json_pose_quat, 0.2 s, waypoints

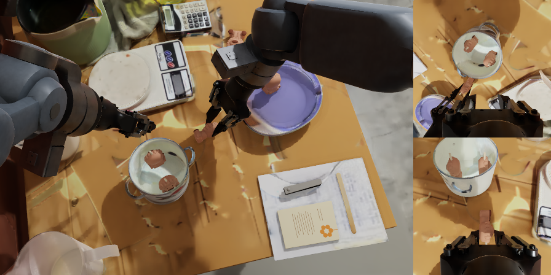R 462 69 18, -24 43 -87, 87 49 0, 26. L 418 179 164, 26 -25 -93, 41 90 -13, 40. Camera 141 -4 855, 34 9 -94, 2 -100 -9
{"right": {"position": [0.462, 0.069, 0.018], "rotation": [0.223, -0.488, -0.834, -0.130], "gripper": 0.026}, "left": {"position": [0.418, 0.179, 0.164], "rotation": [0.157, 0.194, 0.963, -0.100], "gripper": 0.040}}

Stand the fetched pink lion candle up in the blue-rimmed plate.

{"right": {"position": [0.462, 0.070, 0.031], "rotation": [0.222, -0.487, -0.834, -0.130], "gripper": 0.019}, "left": {"gripper": 0.041}}
